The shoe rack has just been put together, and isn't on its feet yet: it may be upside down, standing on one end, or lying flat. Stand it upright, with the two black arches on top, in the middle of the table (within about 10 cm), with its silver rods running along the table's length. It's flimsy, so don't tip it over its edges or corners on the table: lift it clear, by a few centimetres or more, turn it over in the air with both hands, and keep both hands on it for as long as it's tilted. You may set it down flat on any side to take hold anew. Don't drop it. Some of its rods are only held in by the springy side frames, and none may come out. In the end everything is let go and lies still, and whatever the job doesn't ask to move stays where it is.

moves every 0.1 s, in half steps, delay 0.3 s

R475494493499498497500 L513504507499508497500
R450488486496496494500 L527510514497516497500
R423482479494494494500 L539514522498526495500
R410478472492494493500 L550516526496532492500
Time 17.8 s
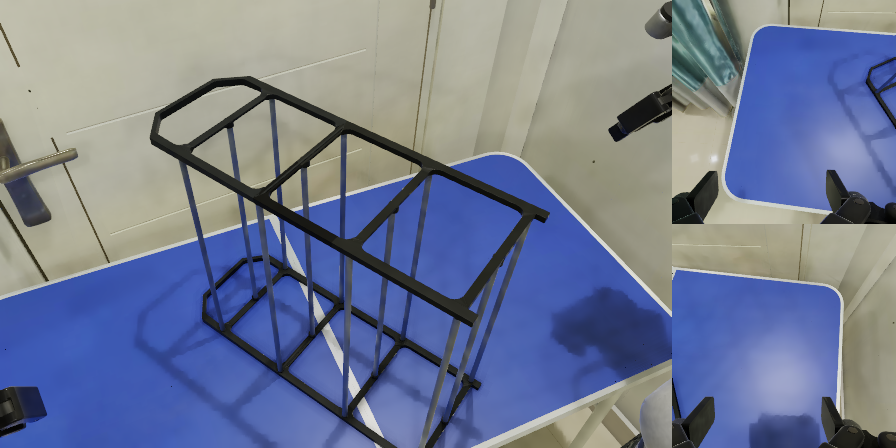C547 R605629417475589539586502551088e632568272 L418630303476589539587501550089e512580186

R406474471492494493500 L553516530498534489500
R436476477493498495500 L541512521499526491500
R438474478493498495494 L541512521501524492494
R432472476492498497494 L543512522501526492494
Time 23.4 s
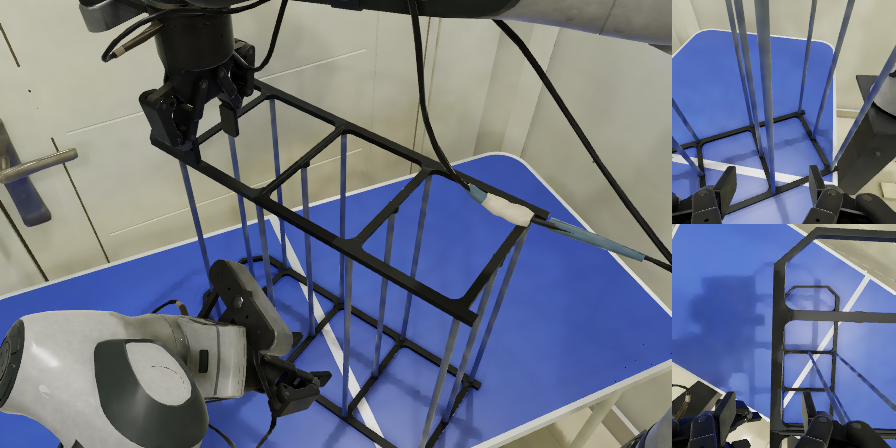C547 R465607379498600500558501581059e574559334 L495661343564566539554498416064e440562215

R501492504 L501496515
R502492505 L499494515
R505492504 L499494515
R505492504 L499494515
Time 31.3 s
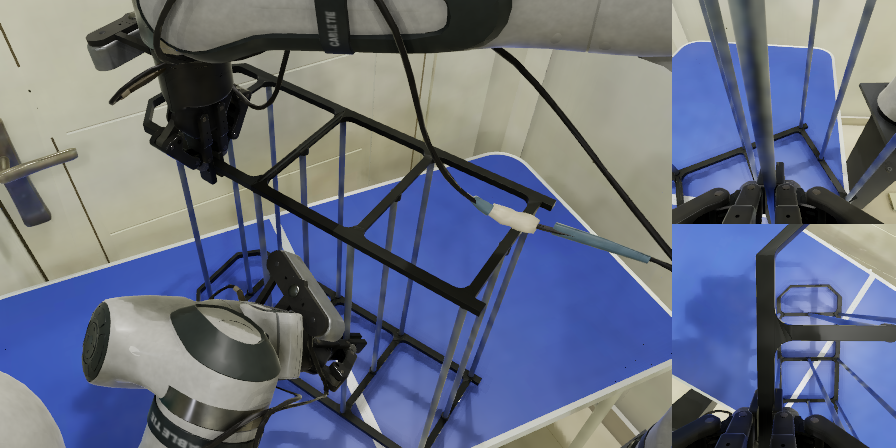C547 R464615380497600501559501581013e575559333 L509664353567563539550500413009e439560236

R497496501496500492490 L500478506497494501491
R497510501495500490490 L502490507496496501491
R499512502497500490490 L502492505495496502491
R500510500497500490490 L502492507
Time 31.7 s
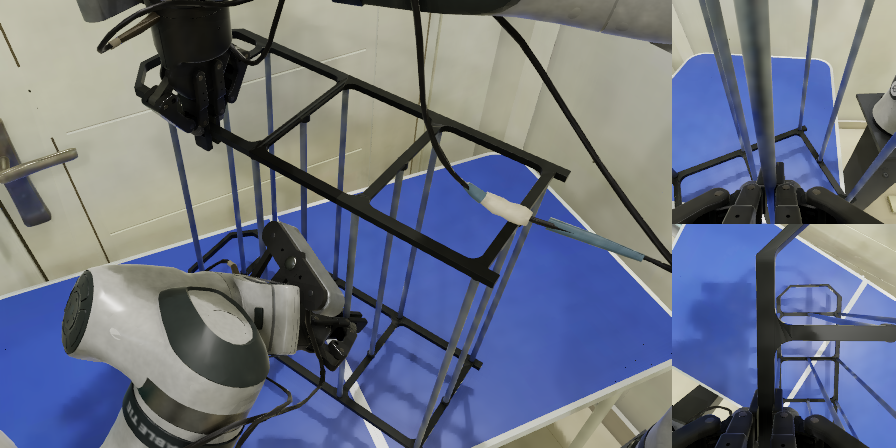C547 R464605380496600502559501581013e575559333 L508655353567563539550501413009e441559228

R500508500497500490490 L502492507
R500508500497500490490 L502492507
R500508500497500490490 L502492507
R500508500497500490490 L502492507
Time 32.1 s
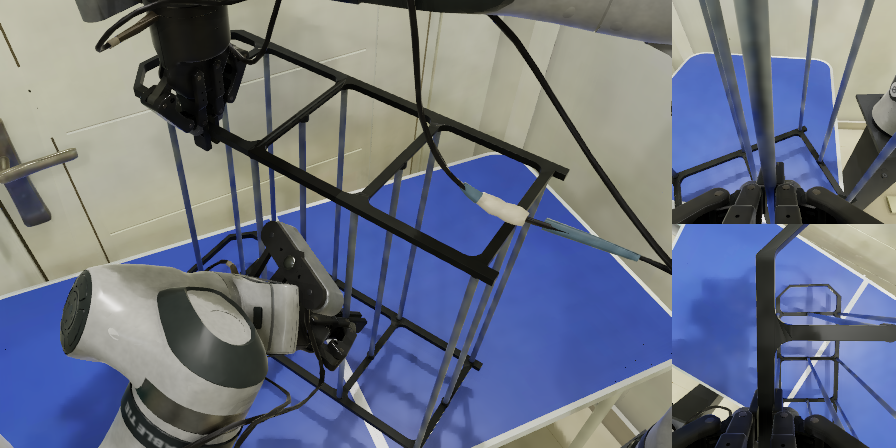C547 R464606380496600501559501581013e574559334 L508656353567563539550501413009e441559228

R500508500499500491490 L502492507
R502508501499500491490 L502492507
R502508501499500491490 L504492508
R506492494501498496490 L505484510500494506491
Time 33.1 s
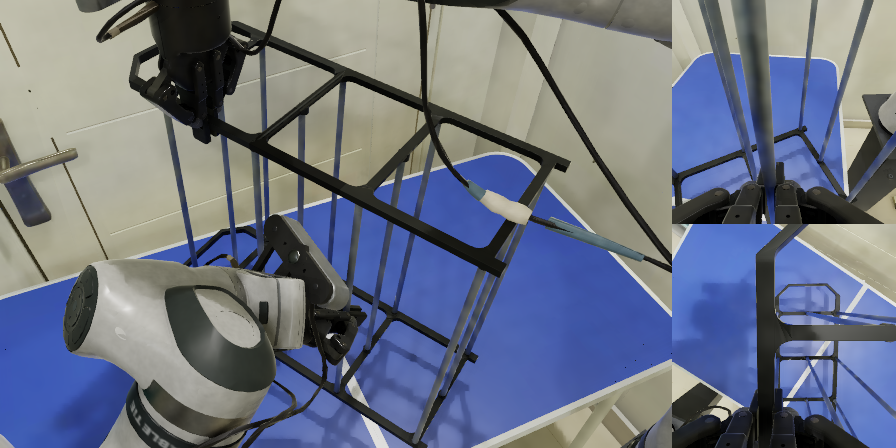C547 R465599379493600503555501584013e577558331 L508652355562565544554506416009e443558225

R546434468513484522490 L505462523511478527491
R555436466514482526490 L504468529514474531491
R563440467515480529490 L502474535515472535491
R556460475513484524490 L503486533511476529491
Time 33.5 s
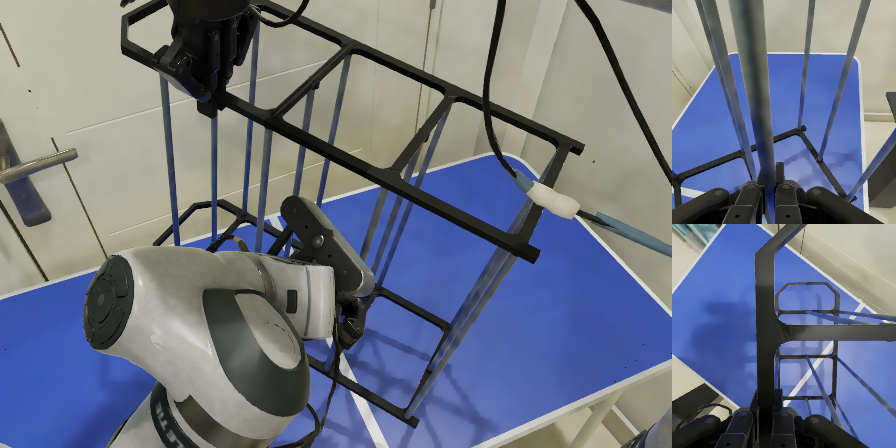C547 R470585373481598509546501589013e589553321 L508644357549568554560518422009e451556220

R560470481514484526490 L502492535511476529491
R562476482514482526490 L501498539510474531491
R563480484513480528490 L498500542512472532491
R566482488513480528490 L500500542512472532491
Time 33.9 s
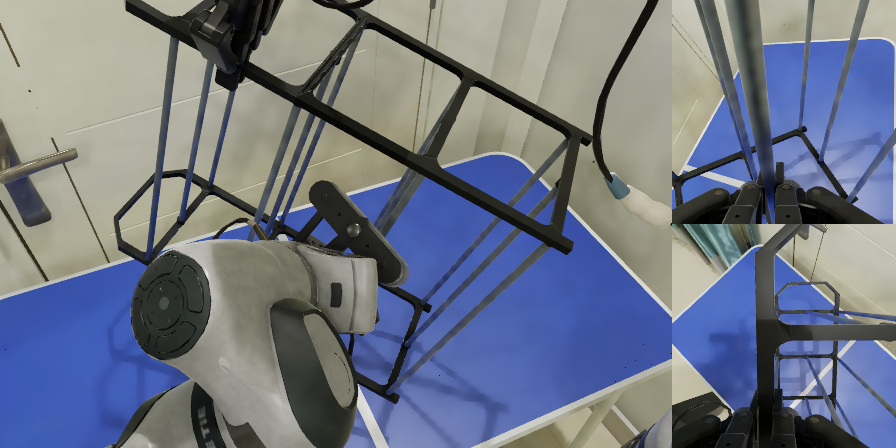C547 R477577369467594512538501593013e601551310 L508641360535570562563531429009e463554217

R567488490513482530490 L500500542511474529491
R564492493511482529490 L500502542509476529491
R565498496510480531490 L499502544509476529491
R565500496512478532490 L498502542509474529491
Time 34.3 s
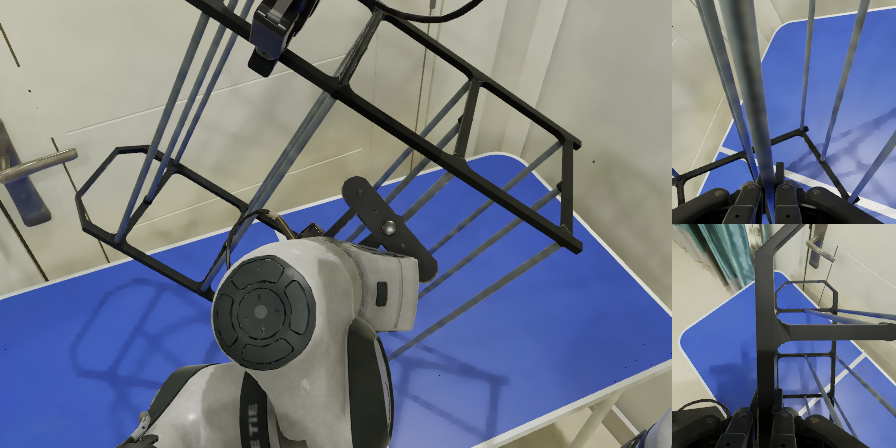C547 R486572367452587512527502596013e615553300 L506640363514571569564546439009e480554216

R571506498511476536490 L493506542510472531491
R575512499509472539490 L488508538509470535491
R576522506508472543490 L483512536507468539491
R577528511507470545490 L479514535506466543491
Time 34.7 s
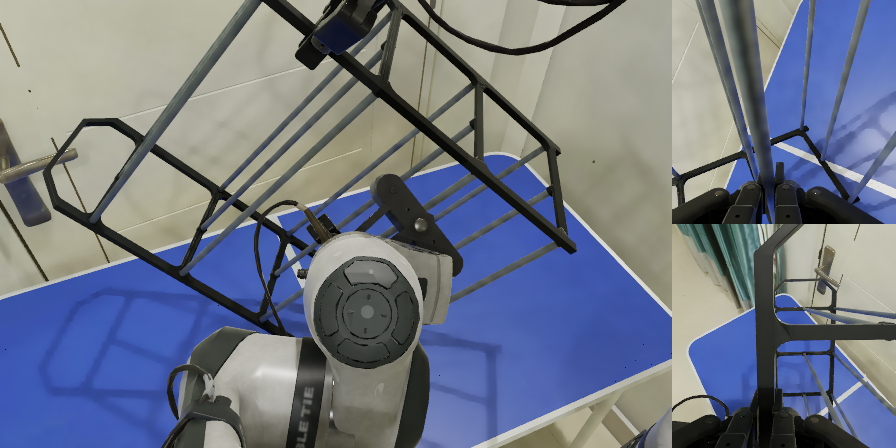C547 R497571368437577510517501599013e630558293 L504642369494569572561559448009e501558217

R573538516505470544490 L476518532506466543491
R567544520504470542490 L476518532506466543491
R546532514504478531490 L482510526507474532491
R538536518504480529490 L483512524507474532491
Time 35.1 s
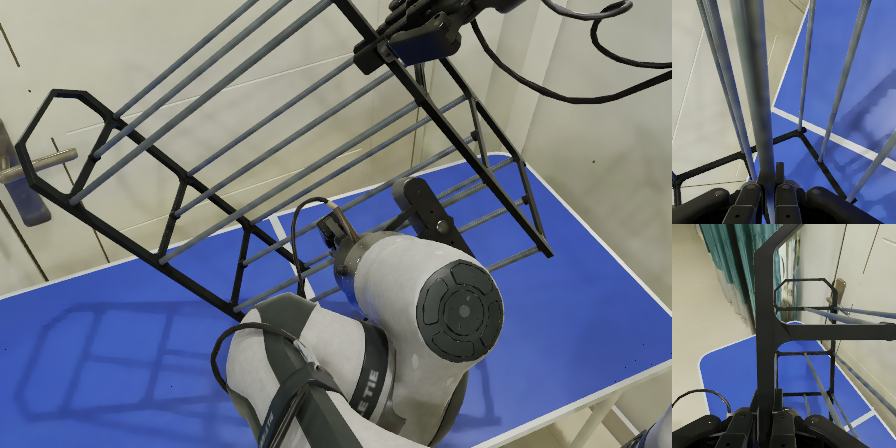C547 R509575371420561501503502600013e646566292 L500646373471565570554572456009e522568220

R535540521503480529490 L482514526506476532491
R530538523503482527490 L485514524506478530491
R532546530501480528490 L486518527504478529491
R530550534501480528490 L486520527504478531491
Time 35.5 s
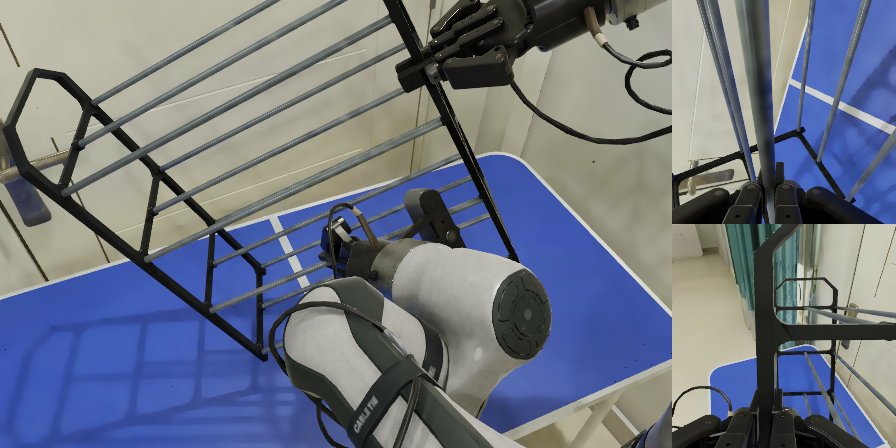C547 R518582375412546491491502600013e658573296 L496651375452559565546580461009e537581222

R529552538499480527490 L486522527504478529491
R526556541499480527490 L488524528504478531491
R525558543497480526490 L491526526504480529491
R524560545497480526490 L493526525504480529491
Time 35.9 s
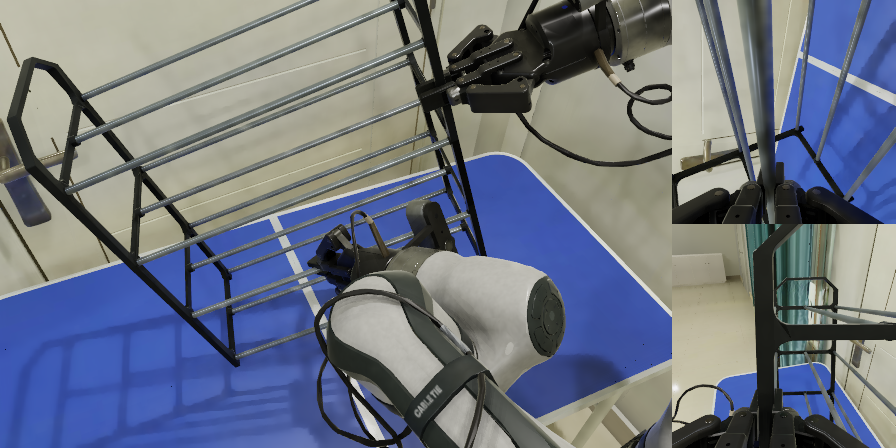C547 R524592380407532482482502598013e665579303 L492656376438552558537585463009e546593226

R518538534498484518490 L502514524505486521491
R515538535498484518490 L505516523505486521491
R516544540498484518490 L505518521503486520491
R519554547495482520490 L505526521502486524491
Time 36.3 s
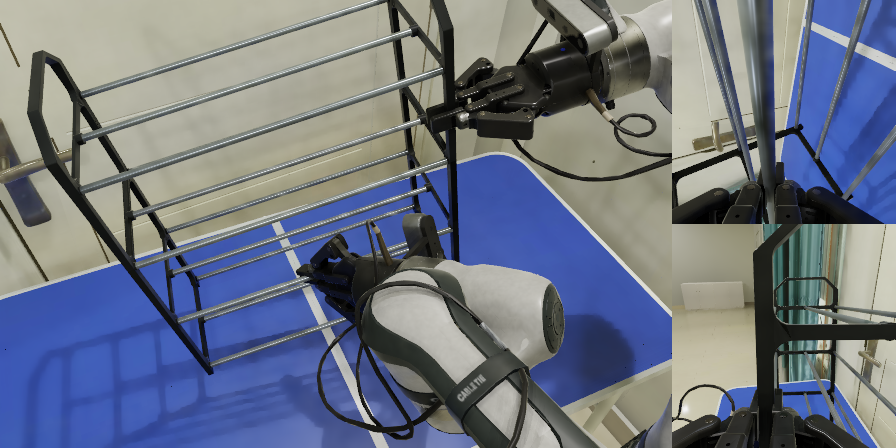C547 R528603386405518474473501596013e670583313 L488662377426544550528589463009e551604231

R516538544497484514490 L511516523504490518491
R515544548497484514490 L510520525504490518491
R515550552500482513490 L511522523503490520491
R515542548501484509490 L516518521503492516491
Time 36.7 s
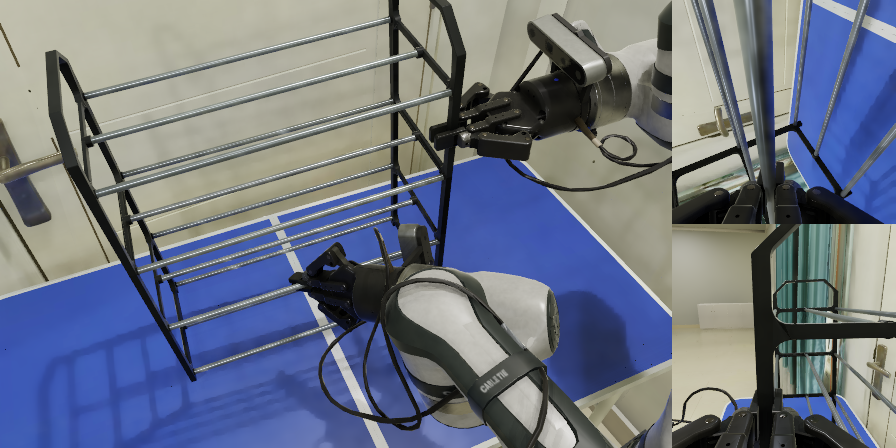C547 R530612389406506467467502595013e672587323 L485667377418538543522590462009e554613235

R512548543503488503490 L520530520505496510491e504530525
R509550533505492498490 L526540518506500506491
R512552526508494494490 L528546516508502503491
R513550524509496493490 L531546513508502501491
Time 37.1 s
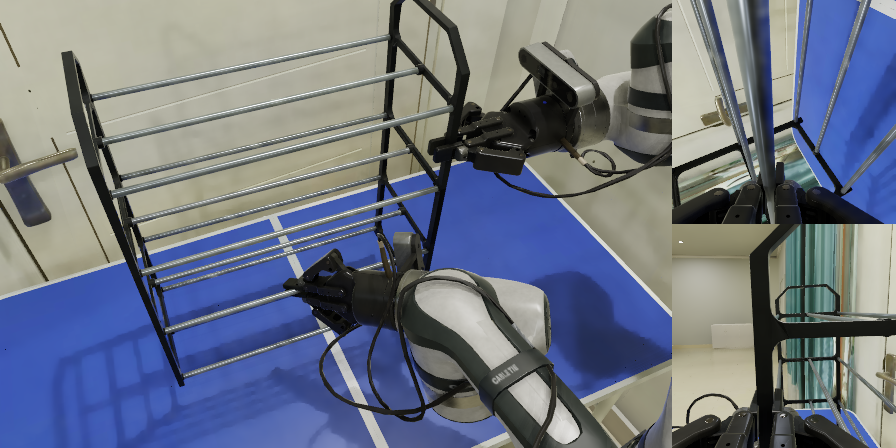C547 R531620392407496462462503593013e673590333 L482672378413532537517591461009e555619239

R513546524509496493490 L531540513508504501491
R513540524509496493490 L529534515506504500491
R512534526509498493490 L529528515506504500491
R512526526509498493490 L527518514507504498491
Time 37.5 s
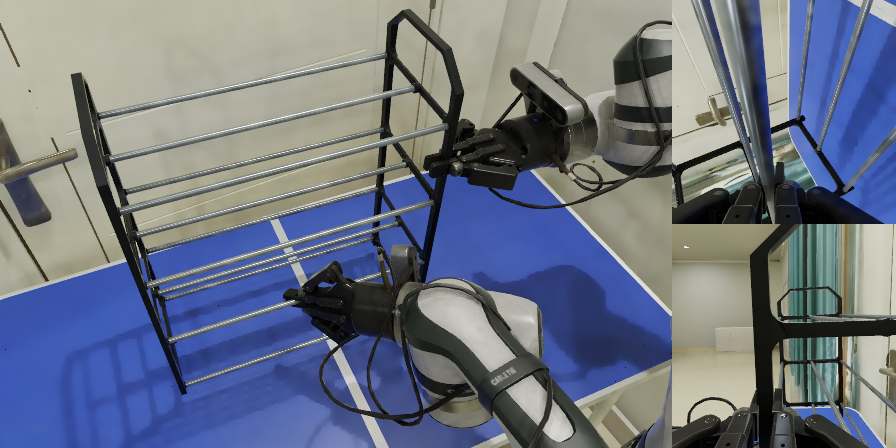C547 R530627393408495461461503592013e673592337 L482679378412531537516591462009e556623241

R512524526509498493490 L529516515507504498491
R512524526509498493490 L528516512508504496491
R512528526509498493490 L528520512508504496491e499490508
R512528526509498493490 L528522512508504496491e499490510
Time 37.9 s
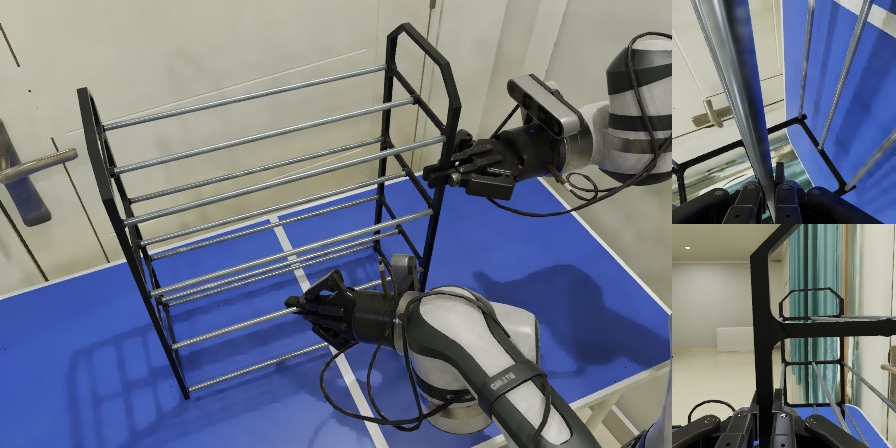C547 R530630392408495461461503592013e673593339 L482683379412530537515591461009e556625242

R511526527509498493490 L529518515508504496491
R511520527509498493490 L529512515506504496491
R513514528509500493490 L529506515506504496491
R513512530510500491490 L529504515506504496491
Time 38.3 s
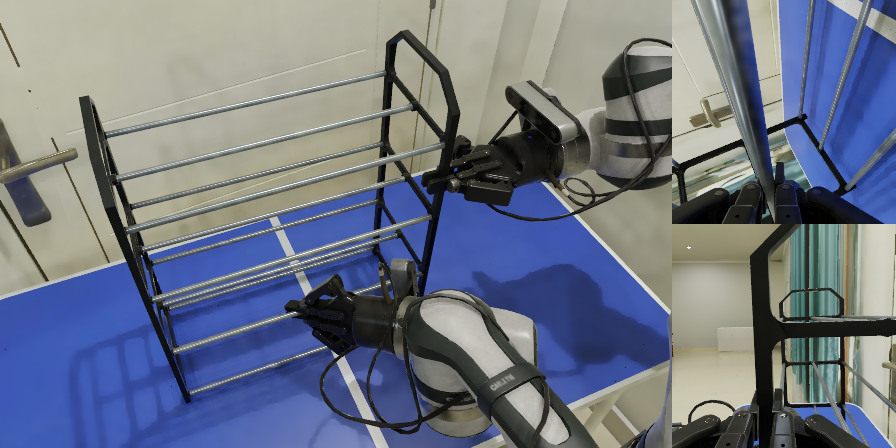C547 R530633392408495461460503592013e672593340 L482685378412529537515591462009e556626243

R513512530510500491490 L529504515506504496491
R513512530510500491490 L529504515506504496491
R513512530510500491490 L529504515506504496491
R513512530510500491490 L529504513506504496491
R512512526507500492490 L528504510504504495491
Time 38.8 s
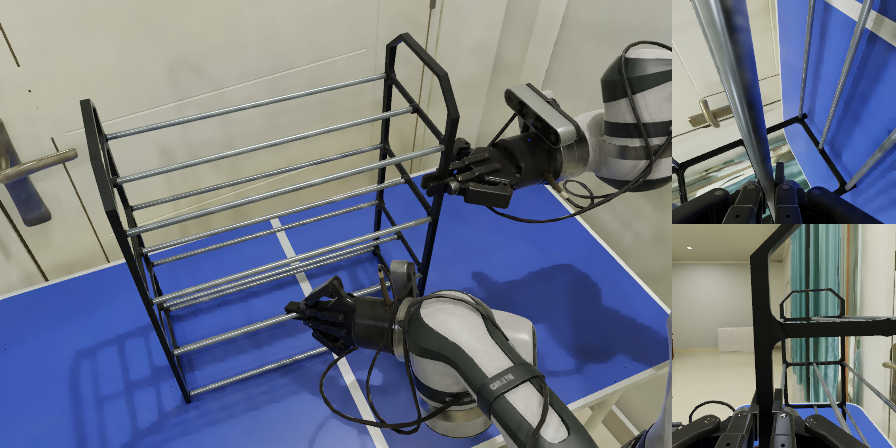C547 R530633392408495460460502592013e673594340 L482686378412529537514591462009e556626243

R508512520505498491490 L524504504502504494491
R505512515505498493490 L521504501502502494491
R503512514503498492490 L520504499502502494491
R503512514503498492490 L520504499500502494491
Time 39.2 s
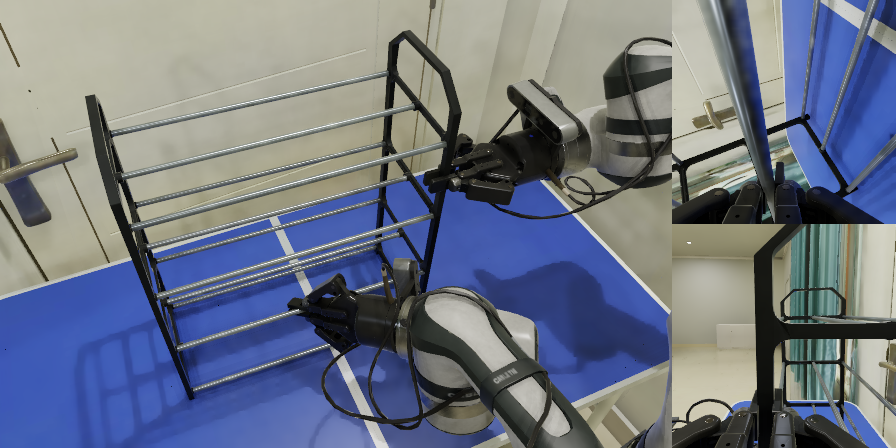C547 R531633394408496461461500592013e673594340 L483686380412528538514592464009e556626244

R503512514503498492490 L520504499500502494491
R503512514503498492532 L520504499500502494536
R503512514503498492532 L520504499500502494536
R503510514503498492531 L520504499500502494536
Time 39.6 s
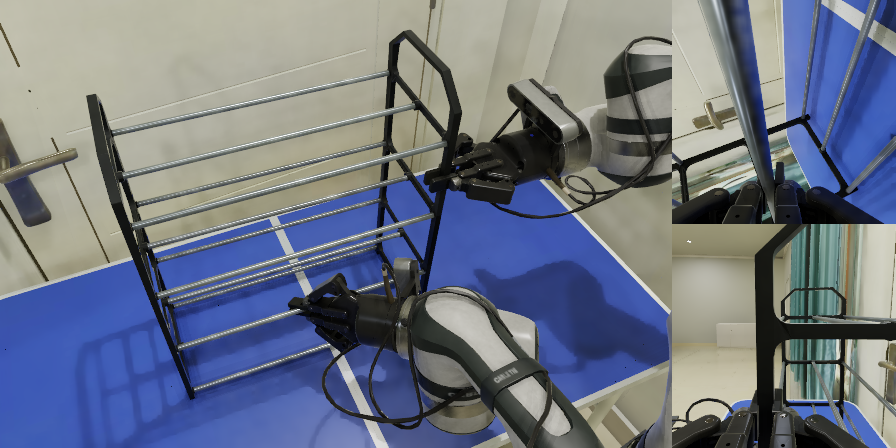C547 R531633394408496461461500592013e673594341 L484686380412528538514592464009e556626244

R505506515502500494521 L509504493499500496526
R505502515499502496511 L496502488499500497517
R506502513 L491502488498498499508
R506502513 L490502488
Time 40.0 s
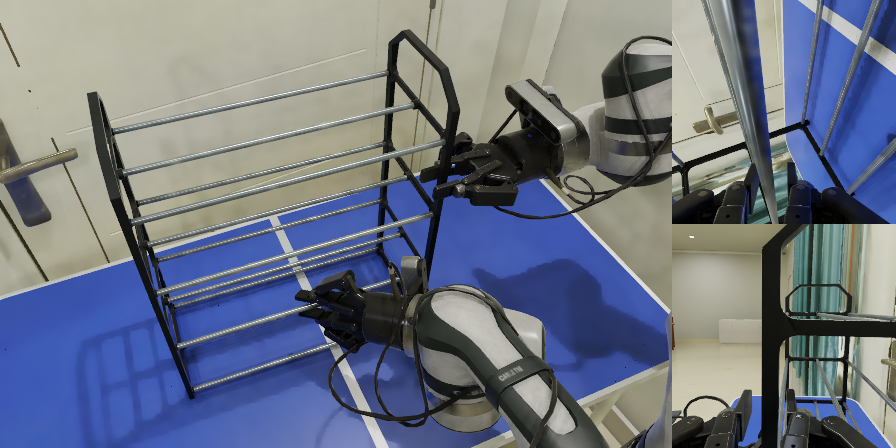C547 R531635394409499459459499591043e672594341 L487686382413529540515592465037e556625244

R506502513 L488502487
R506502513 L487502489
R507502511 L487502489
R504502508 L487502489
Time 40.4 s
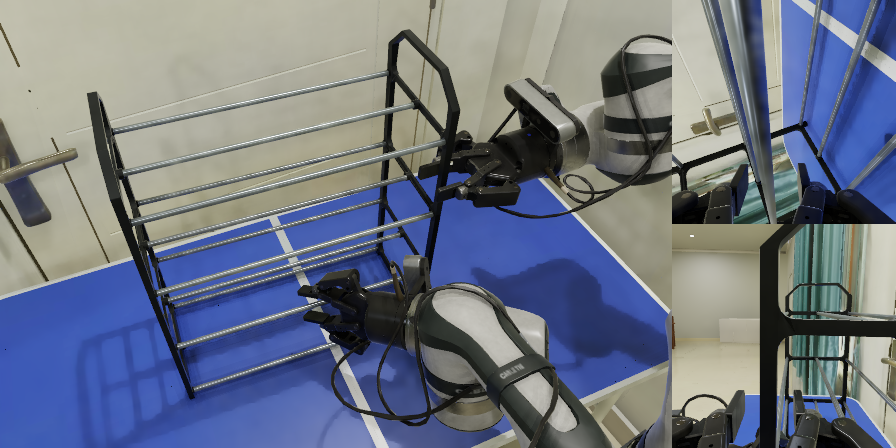C547 R531634394409499459459500591045e672594341 L488686382413530540516592464045e556624244

R503502503 L487502489
L487502489
R529498513500500500515 L513490477499498502515
R550496520500500500515 L537482469499500502515
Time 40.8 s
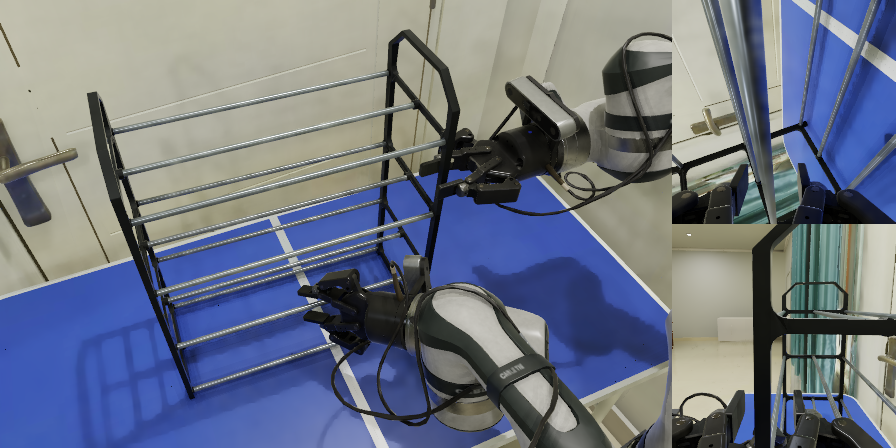C547 R532635396408500460460500592045e672593341 L488686382413530540516592464045e556624244

R556494522500500500512 L544478467499500502513
R560494522 L551476465
R553494517 L546476466
R548496513 L541480470
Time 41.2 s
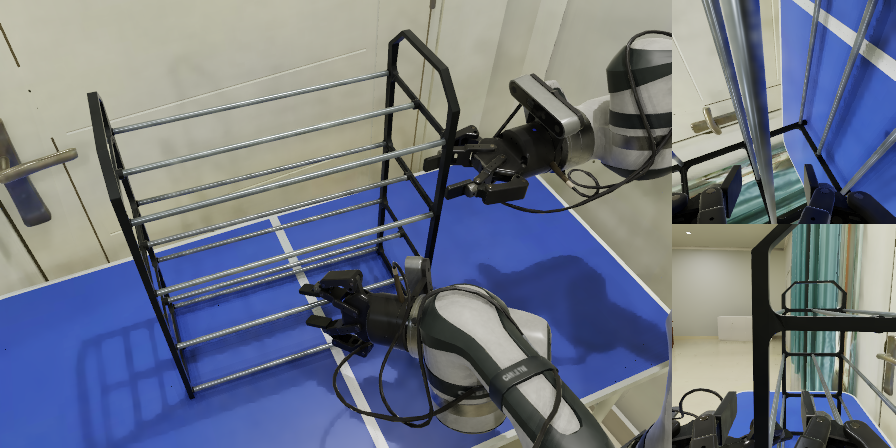C547 R536635398408500460460500592060e672593340 L490685380413530540515592464060e556624242

R541496510 L534482476
R533496508 L528484480
R528496506 L525486483
R524496504 L522488485
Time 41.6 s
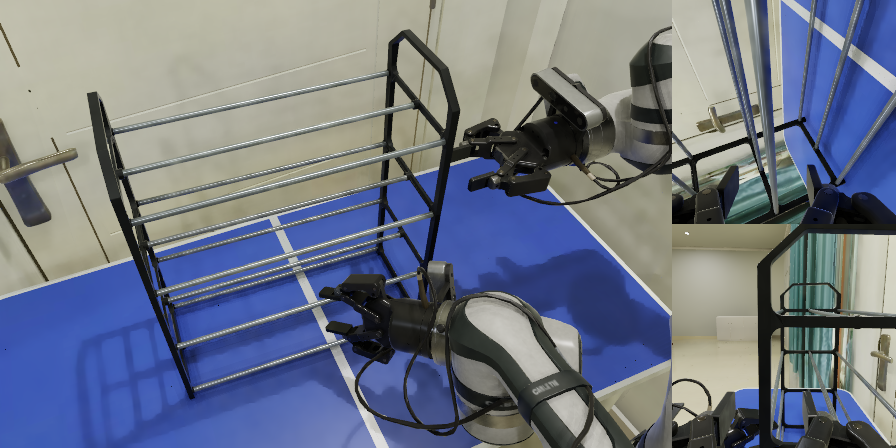C547 R543635401408500461461501592060e673594338 L497682376413530540515592464060e556622237

R524496504 L522488487
R524496504 L522488487
R525496502 L524488487
R519494500 L519490488
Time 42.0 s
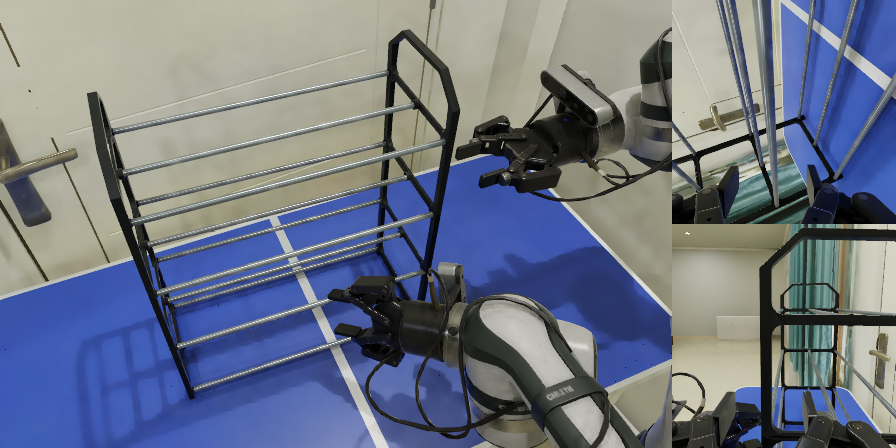C547 R546635403408501461461501592060e674594337 L499681375413530540515592464060e556621235

R513494498 L514492490
R508494496 L509494493
R506494496 L506494494
R506494496 L506494494
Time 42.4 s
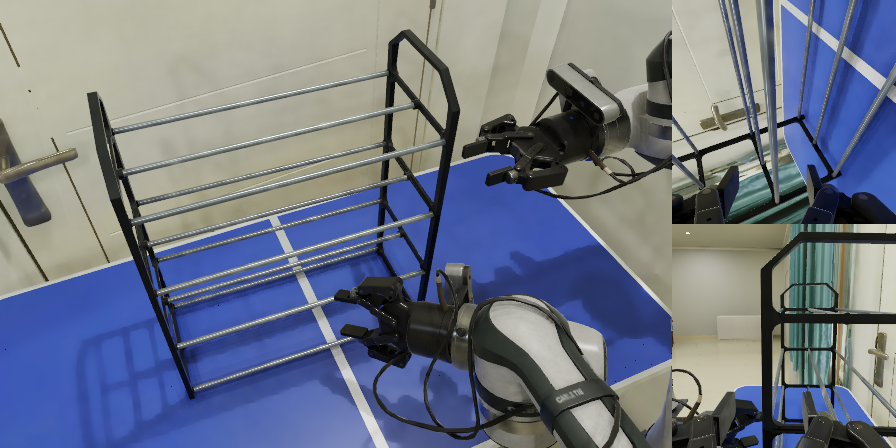C547 R548635404408501461461501592060e674594336 L501680374413530540515592464060e556620234

R506494496 L506494494
R506494496 L506496494
R506496496 L506496494
R503496497 L506498496
R503498497 L503498497
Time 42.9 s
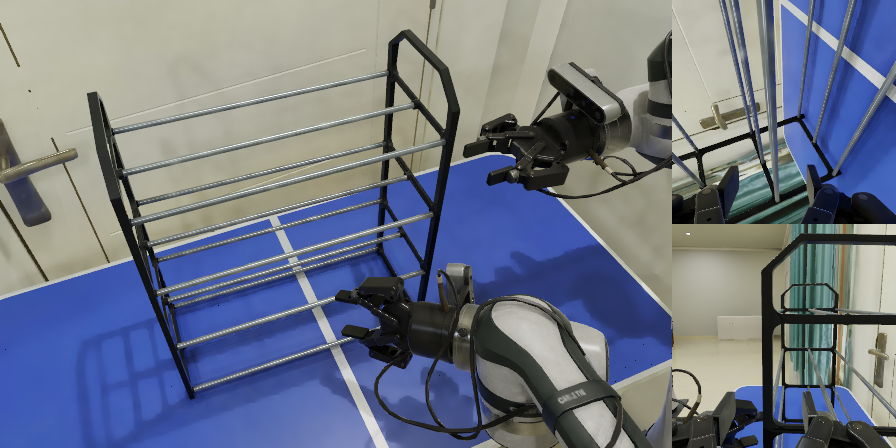C547 R549634404408500460460501592060e674594336 L502680373413530539515592464060e556620234

hold
hold
hold
hold
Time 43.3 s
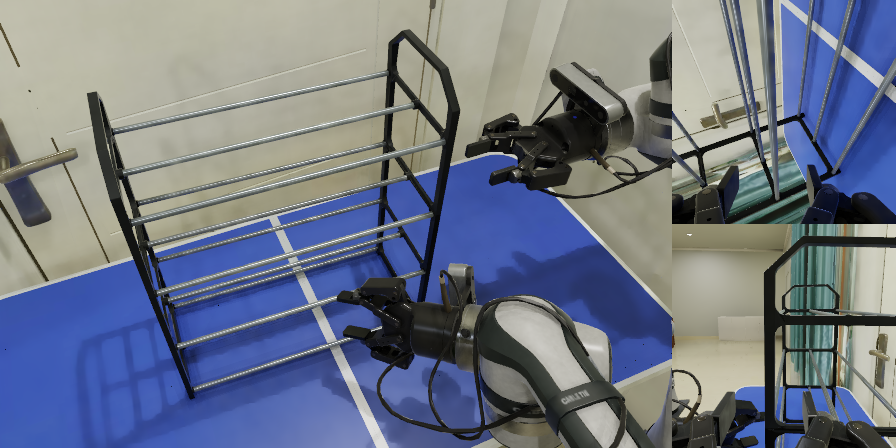C547 R549634403408500460460501592060e674594336 L502680373413530539515592464060e556620234

hold
hold
hold
hold
hold
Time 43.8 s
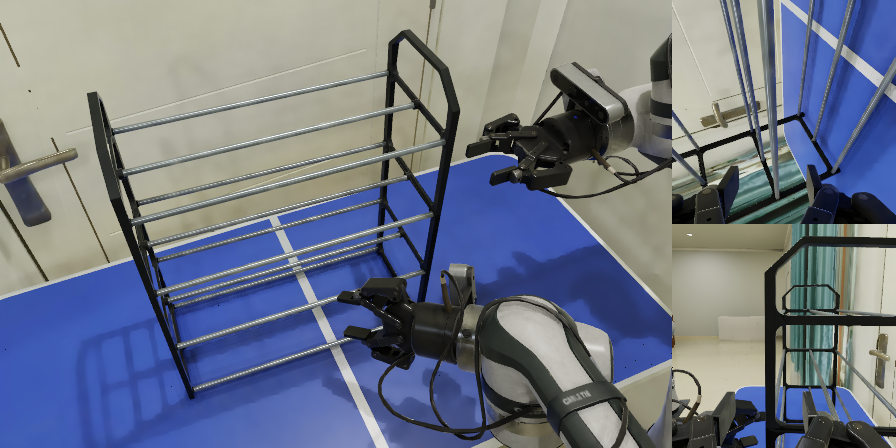C547 R549634403408500460460501592060e674594336 L502680373413530539515592464060e556620234

hold
hold
hold
hold
